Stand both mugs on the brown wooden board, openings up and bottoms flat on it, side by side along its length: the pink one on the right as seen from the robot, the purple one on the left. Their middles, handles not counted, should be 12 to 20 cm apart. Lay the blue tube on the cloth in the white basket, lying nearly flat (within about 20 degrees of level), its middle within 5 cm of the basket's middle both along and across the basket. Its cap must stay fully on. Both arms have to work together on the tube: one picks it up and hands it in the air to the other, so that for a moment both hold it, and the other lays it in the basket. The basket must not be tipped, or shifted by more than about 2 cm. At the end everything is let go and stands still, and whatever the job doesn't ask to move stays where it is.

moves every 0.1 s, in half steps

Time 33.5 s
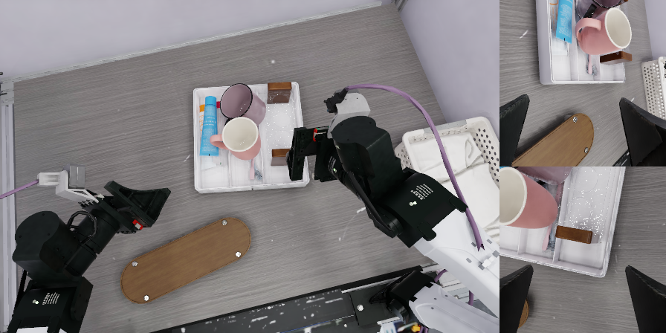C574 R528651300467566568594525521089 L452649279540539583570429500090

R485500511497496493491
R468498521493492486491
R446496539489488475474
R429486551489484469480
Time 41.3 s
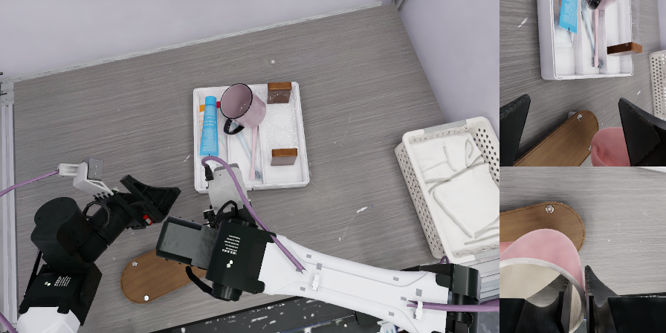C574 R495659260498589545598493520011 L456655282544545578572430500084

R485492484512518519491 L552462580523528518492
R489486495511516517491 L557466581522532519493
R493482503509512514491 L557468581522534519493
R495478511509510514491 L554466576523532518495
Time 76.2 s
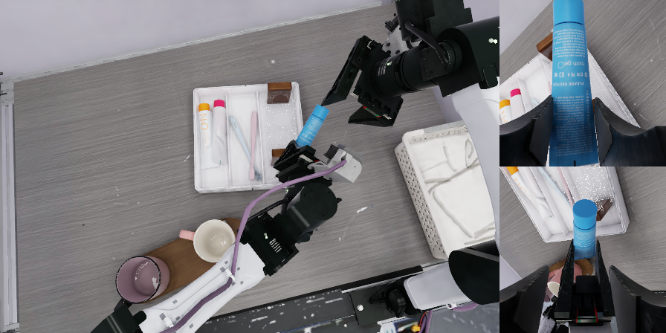C574 R538630312466589530584543466057 L527651303524526594583545467039

L526440514514502491490
L520442511512502491490
L514444509512500491490
L512448509512500491490
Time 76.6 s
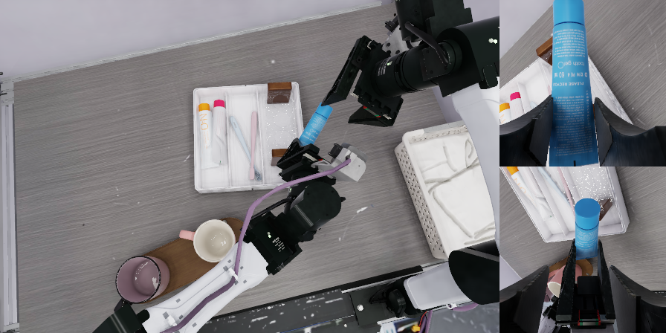C574 R538630312466589530584543466057 L528650303524525594583545467039

L512450509512500491490
L515450507512502491490
L514450509512502491490
L515450507512502491490
L515450507512502491490
L515450507512502491490
L515450507512502491490
L515450507512502491490
L513452507510502490490
L511458507508500492490
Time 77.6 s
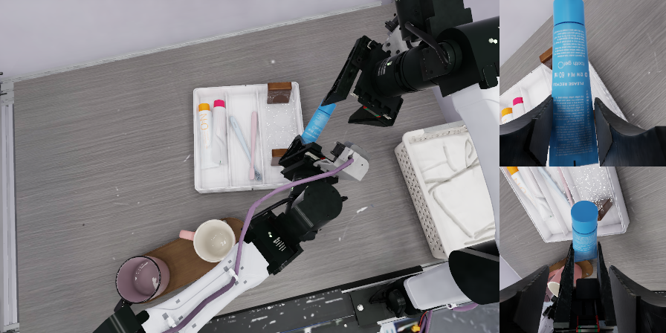C574 R538630312466589530584543466057 L529647304525521594584544468039

L505472503506500493490
L502484500
L500490500
L500492500
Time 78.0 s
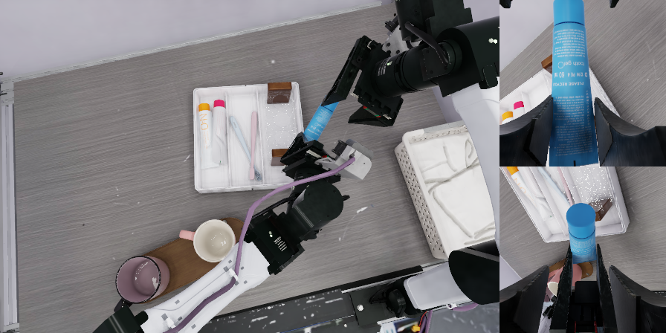C574 R538630312466589530584543466057 L530645305526519595585543469039

L500492500
L500492500
L500492500
L500492500
L500492500
L500492500
L500494500
R489524504496496499500 L500494500
R483542504494492499500 L500492500
R478552505492490498500 L500492500
R474556504492490500500 L500494500
R472548506496490501500 L500494500
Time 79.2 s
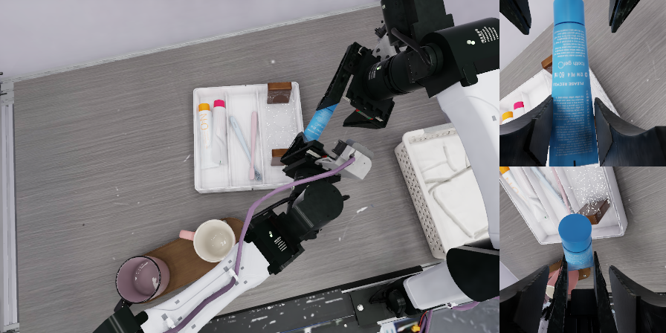C574 R536636312467591526585541466057 L530645305526519595585543469039

R475540502498492502500 L500494500
R477532503500492502500 L500494500
R477526501500494502500 L500494500
R479524501 L500494500
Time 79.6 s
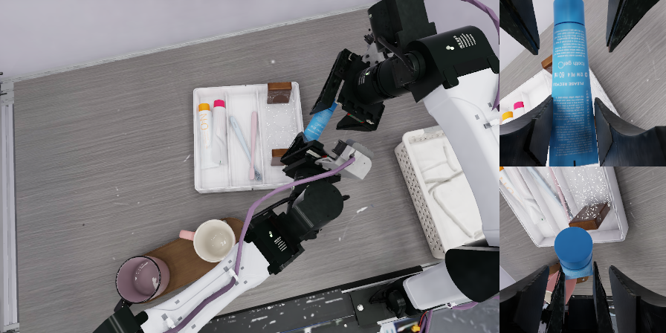C574 R535640312467591525585541467057 L530645305526519595585543469039

R480524499 L500494500
R482524498 L500494500
R484522498 L498494500
R486512497 L498496500
